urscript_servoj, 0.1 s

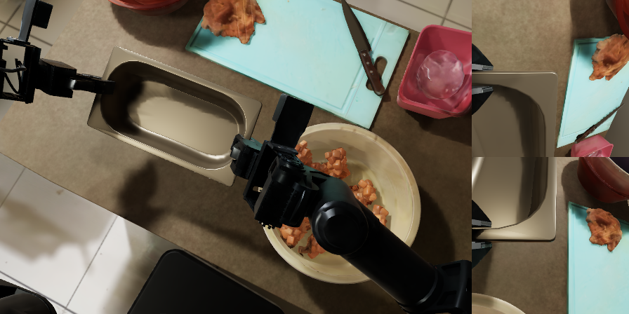R joints -60 -22 66 -110 -132 23 -75, 411 110 207, 39 46 -80, 27 -89 -38, 16. L joints 84 81 82 -101 110 57 -12, 387 424 186, 48 -52 -71, -11 -84 53, 17. Camera 224 25 902, 22 12 -97, 49 -87 0
servoj([-1.0485, -0.3804, 1.1502, -1.9272, -2.3036, 0.4030, -1.3089]) # right
rq_move(216) # right
servoj([1.4671, 1.4092, 1.4326, -1.7688, 1.9232, 1.0003, -0.2152]) # left
rq_move(215) # left

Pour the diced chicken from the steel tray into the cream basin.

servoj([-1.0613, -0.3057, 1.1937, -1.7957, -2.3616, 0.4050, -1.2477]) # right
rq_move(255) # right
servoj([1.4807, 1.4600, 1.4364, -1.6493, 1.8916, 1.1048, -0.2454]) # left
rq_move(255) # left
